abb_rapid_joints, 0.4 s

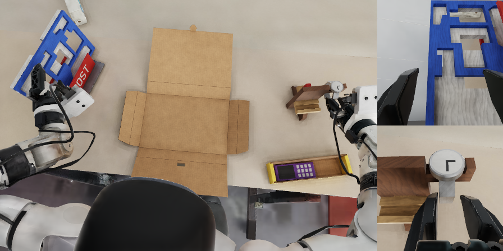R joints -62 -79 83 37 94 1 27, 392 -323 81, 78 23 -59, 29 -96 0, 24. L joints -45 98 -73 -33 -46 39 60, 302 344 134, 89 43 -14, -5 -21 -98, 65. Camera 83 -21 684, 29 6 -96, 19 -98 0
T_ROB_R: MoveAbsJ [-61.7,-78.6,83.4,37.4,93.5,0.7,27.5], vmax, fine, tool0;
T_ROB_R: g_MoveTo 23.8;
T_ROB_L: MoveAbsJ [-44.9,98.1,-73.4,-32.5,-46.5,39.4,60.3], vmax, fine, tool0;
T_ROB_L: g_MoveTo 65.2;

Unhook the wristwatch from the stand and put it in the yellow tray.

T_ROB_R: MoveAbsJ [-61.8,-78.3,83.5,37.3,93.5,0.0,27.4], vmax, fine, tool0;
T_ROB_R: g_MoveTo 16.9;
T_ROB_L: g_MoveTo 65.1;
